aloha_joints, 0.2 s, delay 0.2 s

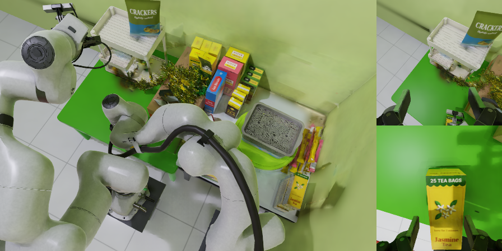R joints 41 45 35 -98 -31 132 68, 213 382 40, -2 0 -100, 39 -92 -1, 73. L joints 10 -62 19 -144 29 127 -16, 317 509 543, 58 40 -71, 57 -82 1, 91. Camera -68 -78 1239, 35 17 -92, 43 -90 0
[0.175, -1.077, 0.326, -2.512, 0.506, 2.223, -0.278, 1.00, 0.709, 0.778, 0.612, -1.703, -0.540, 2.297, 1.189, 0.80]

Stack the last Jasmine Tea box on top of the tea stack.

[0.175, -1.077, 0.326, -2.512, 0.506, 2.223, -0.278, 1.00, 0.737, 0.801, 0.568, -1.713, -0.572, 2.344, 1.210, 1.00]
